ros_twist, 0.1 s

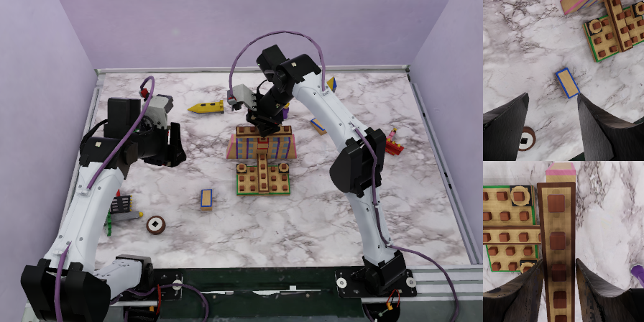R 397 -15 144, -2 49 -87, 100 1 -2, 31. L 279 211 209, 57 -44 -70, -37 -89 26, 49. Camera -166 52 944, 50 -1 -87, -1 -100 0

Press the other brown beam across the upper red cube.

right_twist: {linear: {x: 0.014, y: -0.017, z: -0.027}, angular: {x: -0.07, y: 0.04, z: -0.02}}
right_gripper: {position: 0.000}
left_twist: {linear: {x: 0.000, y: 0.000, z: 0.000}, angular: {x: 0.00, y: 0.00, z: 0.00}}
left_gripper: {position: 0.050}
